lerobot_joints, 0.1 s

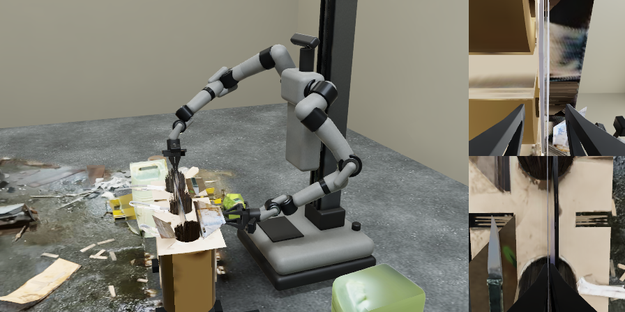R joints -56 36 -66 -75 16 22 -52, 513 -138 108, 5 37 -93, 99 -15 0, 2. L joints 35 36 -15 -108 103 -7 -30, 391 153 5, 98 -21 0, 0 -1 100, 38. Camera 925 1694 854, -33 -88 -34, -94 35 0
{"right_j1.pos": -55.5, "right_j2.pos": 36.2, "right_j3.pos": -65.9, "right_j4.pos": -74.6, "right_j5.pos": 16.5, "right_j6.pos": 22.2, "right_j7.pos": -51.8, "right_grip.pos": 2, "left_j1.pos": 34.5, "left_j2.pos": 35.9, "left_j3.pos": -14.8, "left_j4.pos": -108.4, "left_j5.pos": 102.6, "left_j6.pos": -7.4, "left_j7.pos": -30.0, "left_grip.pos": 42}

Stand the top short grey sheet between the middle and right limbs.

{"right_j1.pos": -54.6, "right_j2.pos": 36.0, "right_j3.pos": -65.8, "right_j4.pos": -74.0, "right_j5.pos": 16.0, "right_j6.pos": 21.5, "right_j7.pos": -51.1, "right_grip.pos": 0, "left_j1.pos": 34.5, "left_j2.pos": 35.9, "left_j3.pos": -14.8, "left_j4.pos": -108.4, "left_j5.pos": 102.6, "left_j6.pos": -7.4, "left_j7.pos": -30.0, "left_grip.pos": 43}
